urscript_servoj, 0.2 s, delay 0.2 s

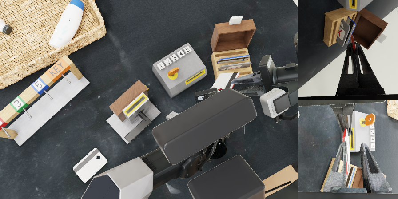R joints 21 53 -42 13 24 -77, 242 -185 180, 41 68 -61, 84 -2 55, 23. L joints -74 115 -85 -4 41 -120, 264 -141 128, 55 -53 -65, 77 1 64, 4. Camera 199 76 817, 18 -10 -98, -49 -87 0
servoj([0.3748, 0.9237, -0.7388, 0.2182, 0.4106, -1.3452]) # right
rq_move(192) # right
servoj([-1.2933, 2.0151, -1.4819, -0.0756, 0.7092, -2.0892]) # left
rq_move(244) # left

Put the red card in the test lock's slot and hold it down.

servoj([0.4670, 0.9065, -0.6786, 0.1518, 0.2708, -1.3827]) # right
rq_move(190) # right
servoj([-1.2834, 2.0079, -1.4725, -0.0804, 0.6959, -2.1344]) # left
rq_move(255) # left
